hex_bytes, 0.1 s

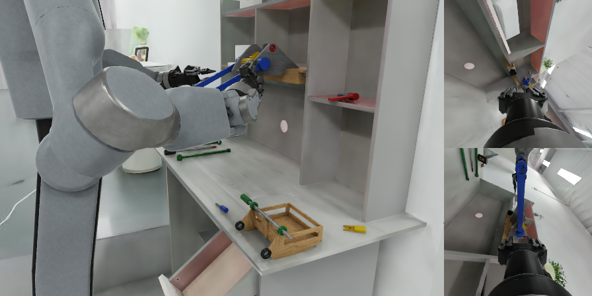R 103 56 969, 31 -28 91, -37 -91 -15, 45. L -26 86 1224, 85 -14 -50, -35 -87 -34, 24. Camera 410, 0 28 96, 100 0 0

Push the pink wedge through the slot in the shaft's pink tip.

8008048018008008008EF7EE7CD78A8217AB850C6E
